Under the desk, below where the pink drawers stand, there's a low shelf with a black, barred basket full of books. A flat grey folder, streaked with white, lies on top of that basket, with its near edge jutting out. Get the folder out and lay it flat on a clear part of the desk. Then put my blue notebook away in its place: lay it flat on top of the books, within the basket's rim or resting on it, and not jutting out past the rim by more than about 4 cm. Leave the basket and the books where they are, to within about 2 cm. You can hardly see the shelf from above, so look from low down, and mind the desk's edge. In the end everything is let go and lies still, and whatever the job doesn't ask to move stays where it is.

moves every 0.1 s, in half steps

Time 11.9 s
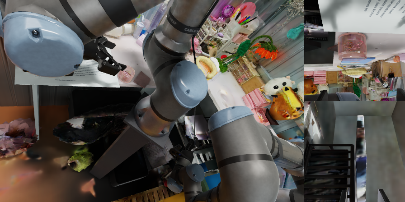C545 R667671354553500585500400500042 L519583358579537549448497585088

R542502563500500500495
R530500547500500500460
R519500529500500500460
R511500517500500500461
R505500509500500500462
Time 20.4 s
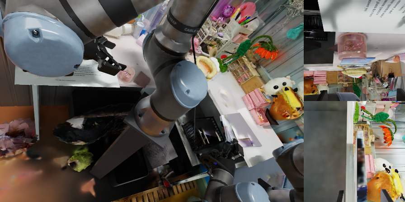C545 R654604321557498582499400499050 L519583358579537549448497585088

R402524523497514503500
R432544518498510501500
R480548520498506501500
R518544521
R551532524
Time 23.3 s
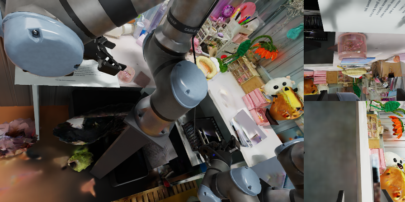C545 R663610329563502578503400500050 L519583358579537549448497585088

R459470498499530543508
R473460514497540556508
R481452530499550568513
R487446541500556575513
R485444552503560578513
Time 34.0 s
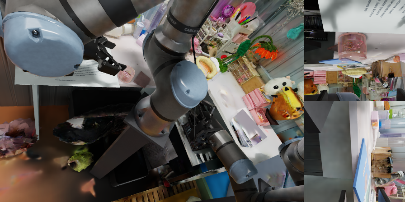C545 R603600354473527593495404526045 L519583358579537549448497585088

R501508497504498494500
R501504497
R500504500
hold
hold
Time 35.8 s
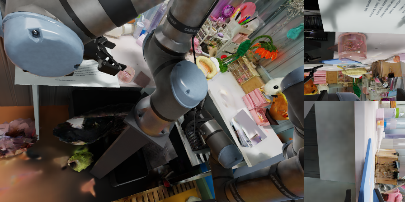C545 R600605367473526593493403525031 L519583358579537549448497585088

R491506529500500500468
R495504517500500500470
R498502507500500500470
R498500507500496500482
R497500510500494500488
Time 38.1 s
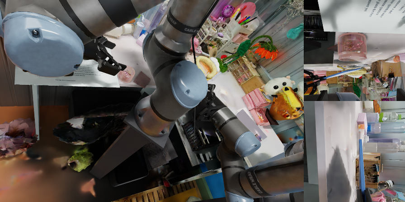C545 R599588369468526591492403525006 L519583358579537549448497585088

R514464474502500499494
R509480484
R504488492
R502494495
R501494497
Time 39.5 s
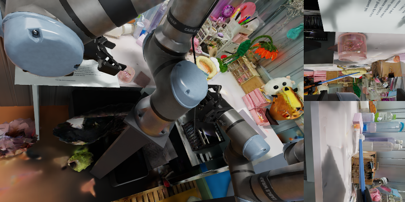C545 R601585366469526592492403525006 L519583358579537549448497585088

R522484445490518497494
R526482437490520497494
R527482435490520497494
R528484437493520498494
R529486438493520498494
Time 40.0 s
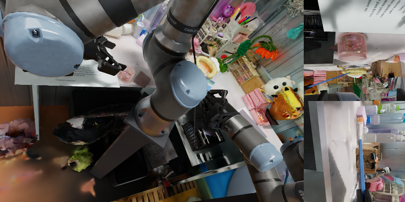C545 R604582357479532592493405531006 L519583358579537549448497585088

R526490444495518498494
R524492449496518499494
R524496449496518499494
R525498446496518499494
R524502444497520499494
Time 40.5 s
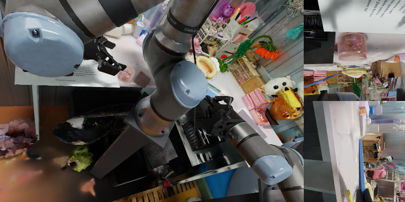C545 R607581348488534593496406534006 L519583358579537549448497585088

R524504442497520499494
R527512433497526499494
R529520423498530501494
R536542400500540500494
R541562380504550499494
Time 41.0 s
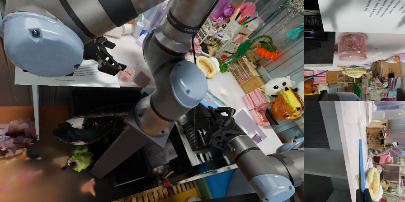C545 R611586335503537593502407537006 L519583358579537549448497585088

R540598383508550499494
R539630390514550497494
R532654414518542496494
R527674435521534494494
R522688449521530494494
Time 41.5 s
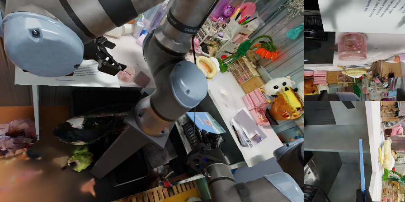C545 R615604322523531592507405530006 L519583358579537549448497585088

R519696459523526492494
R523702470523524492494
R530706478523524492494
R555696503521522492494
R577686523519522493494
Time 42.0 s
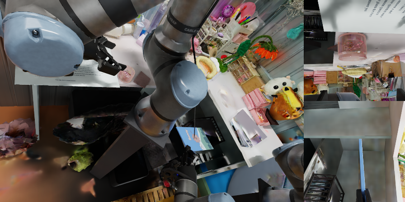C545 R619634318536519591507402518006 L519583358579537549448497585088

R607660553517520494494
R630638576513520495494
R644612592511518496494
R653592604510516498494
R659572614509512501494
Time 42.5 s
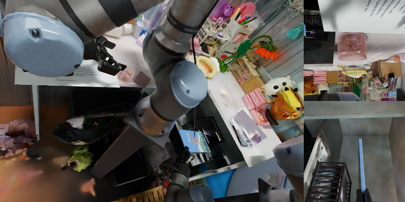C545 R639655330546512588507401510006 L519583358579537549448497585088

R661560620508510504494
R657546621507508506494
R653536621507508506494
R629526602505506507494
R607518582504504505494
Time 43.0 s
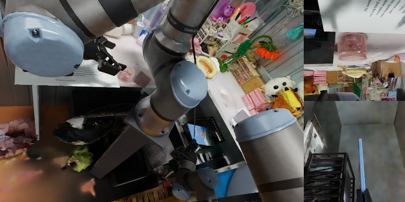C545 R659661346549511587510401507006 L519583358579537549448497585088

R574512556
R548506533
R528504518
R516502509
R510500505
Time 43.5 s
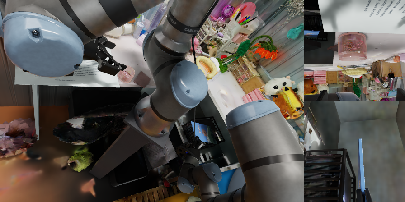C545 R665663352549511586512401506006 L519583358579537549448497585088

R508500504
R507500502
R504500501
hold
hold
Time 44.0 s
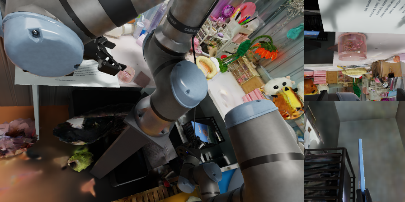C545 R666663352549511586511401506006 L519583358579537549448497585088

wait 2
R509504507
R517506517
R539514537
R559522555
R570526564
R574530569
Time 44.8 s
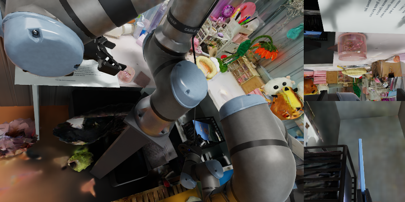C545 R672665358549511586511401506006 L519583358579537549448497585088

R560534555
R547536540
R530538525
R518538515
R510528509
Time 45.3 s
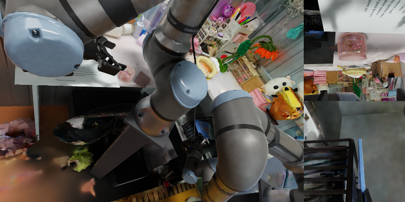C545 R679670363549511586511401506006 L519583358579537549448497585088

R504520505
R501512502
R499506503
hold
hold
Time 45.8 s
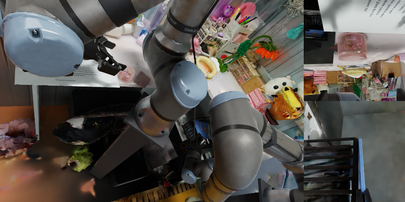C545 R680672364549511586511401506006 L519583358579537549448497585088

hold
R498500501500498500526
R498500501500498500526
R500500500500498500526
R499500498500498500526
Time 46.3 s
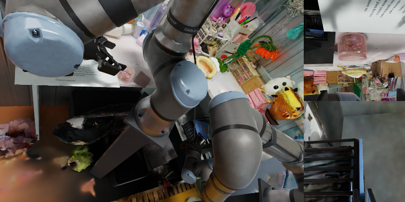C545 R680672364549511587511401506022 L519583358579537549448497585088

R495498485500500500518
R486498473
R471496445
R456492420
R445476401
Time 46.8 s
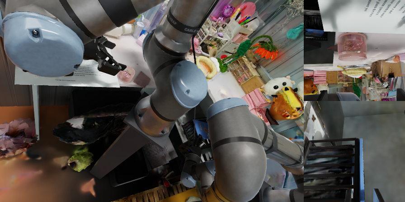C545 R677672358549511587511401507032 L519583358579537549448497585088

R439462390
R445458401
R455460417
R469470443
R481480464
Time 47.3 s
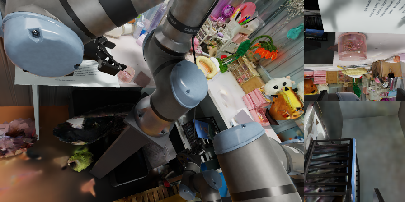C545 R669667345549511587511401506032 L519583358579537549448497585088

R489488481
R494494489
R496496495
hold
hold
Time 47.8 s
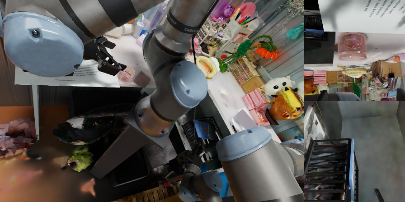C545 R668666343549511587511401506032 L519583358579537549448497585088

hold
hold
hold
hold
hold
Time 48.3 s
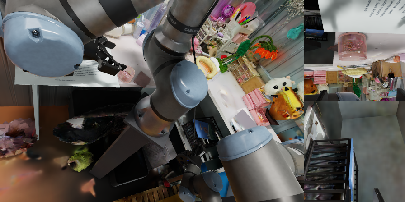C545 R668666343549511587511401506032 L519583358579537549448497585088

hold
hold
hold
hold
hold
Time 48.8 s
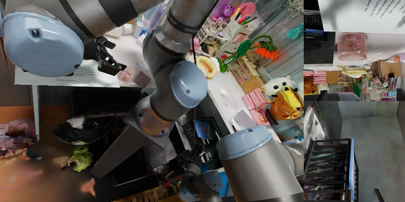C545 R668666343549511587511401506032 L519583358579537549448497585088

hold
hold
hold
hold
hold
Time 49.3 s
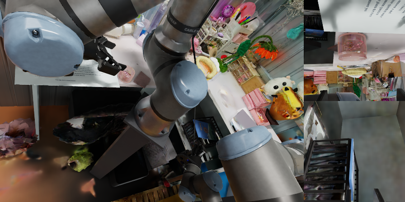C545 R668666343549511587511401506032 L519583358579537549448497585088

done
